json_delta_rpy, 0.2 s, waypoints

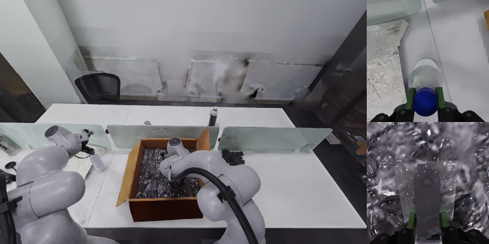R 465 -43 115, 0 0 -100, 90 -43 0, 32. L 541 543 229, 26 -7 -96, -25 -97 0, 31. Camera -60 -64 1152, 70 -3 -72, -2 -100 3

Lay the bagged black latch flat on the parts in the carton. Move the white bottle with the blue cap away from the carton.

{"right": {"position": {"x": 0.3, "y": 0.9, "z": -2.2}, "rotation": {"roll": 0.1, "pitch": 0.1, "yaw": 0.1}, "grip": 0.00}, "left": {"position": {"x": -0.1, "y": 0.3, "z": 0.0}, "grip": 0.00}}
